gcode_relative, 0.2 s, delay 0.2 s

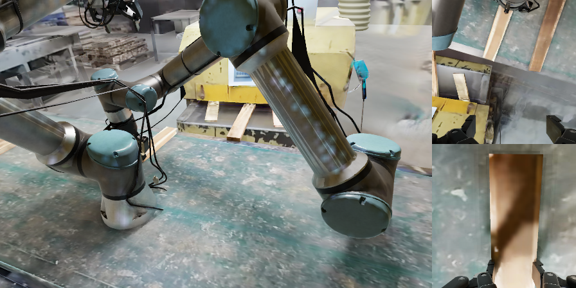R 247 359 21, 20 -7 -98, 34 94 0, 48. L 367 366 419, 49 -1 -87, -2 100 -2, 88. Camera -570 -5 560, 85 8 -51, 7 -100 -4

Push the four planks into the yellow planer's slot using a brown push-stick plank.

T1 G91 G1 X10.8 Y-15.5 Z26.8 A0.1 B0.7 C0.9 S7.9
